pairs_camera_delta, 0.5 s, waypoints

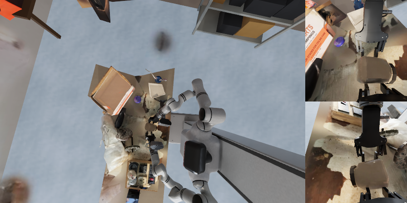R -8 178 1075, -45 51 73, -89 -24 -38, 35. L -28 274 1072, -19 -58 79, 90 22 38, 35. Camera 1155, 0 -5 -100

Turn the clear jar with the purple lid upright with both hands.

R: position x=+18 y=+20 z=+12 rotation rx=-5.7 ry=+21.2 rz=-1.7 grip=+1 | L: position x=+20 y=+6 z=+11 rotation rx=-3.9 ry=+21.1 rz=-0.6 grip=+1
